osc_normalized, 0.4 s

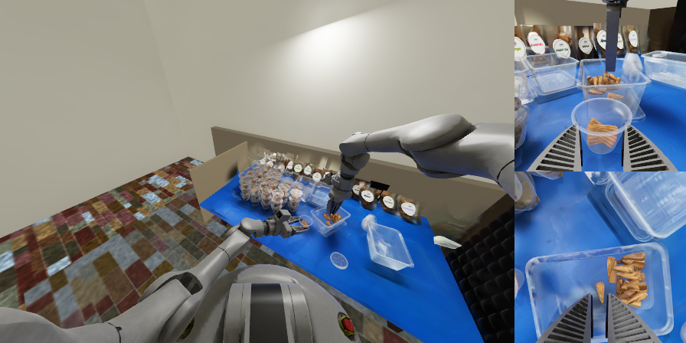R 567 -370 92, 0 0 -100, 34 -94 0, 18. L 529 -220 45, 34 -88 -34, -93 -36 0, 53. Base. Camera 34 26 693, 84 0 -54, 0 -100 0

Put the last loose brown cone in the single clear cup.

[-0.009, -0.002, -0.190, 0.000, 0.003, 0.001, 0.69, 0.000, 0.000, 0.000, 0.000, 0.000, 0.000, 0.14, 0.000, 0.000, 0.000]
